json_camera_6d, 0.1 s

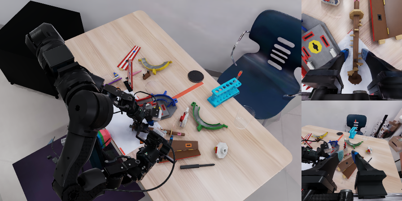R 65 124 998, 59 -48 65, 79 50 -35, 21. L 3 125 1218, 49 58 65, -16 79 -59, 34. Camera 1094, 1 -57 -82
{"right": {"position": [0.065, 0.124, 0.998], "rotation": [0.162, -0.723, -0.672, 0.794, 0.500, -0.346], "gripper": 0.021}, "left": {"position": [0.003, 0.125, 1.218], "rotation": [0.858, -0.178, -0.481, -0.164, 0.794, -0.585], "gripper": 0.034}}

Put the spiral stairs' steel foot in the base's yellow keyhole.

{"right": {"position": [0.065, 0.124, 0.998], "rotation": [0.162, -0.723, -0.672, 0.794, 0.499, -0.346], "gripper": 0.022}, "left": {"position": [0.003, 0.125, 1.218], "rotation": [0.858, -0.175, -0.483, -0.163, 0.798, -0.580], "gripper": 0.000}}
